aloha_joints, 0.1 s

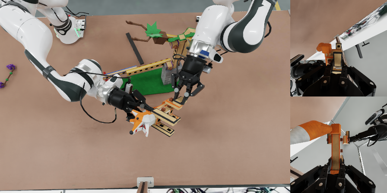R joints -7 50 58 -82 125 153 58, 698 39 397, 48 87 14, -65 25 71, 31. L joints 14 9 -41 -113 78 176 127, 650 157 404, 78 -35 -52, 55 78 30, 31. Camera 867 30 1046, -34 -1 -94, 2 100 -2
[0.250, 0.159, -0.710, -1.977, 1.365, 3.080, 2.223, 0.34, -0.116, 0.878, 1.007, -1.426, 2.187, 2.662, 1.004, 0.35]

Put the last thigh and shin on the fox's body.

[0.246, 0.162, -0.707, -1.974, 1.389, 3.079, 2.202, 0.00, -0.116, 0.878, 1.007, -1.426, 2.187, 2.662, 1.004, 0.00]
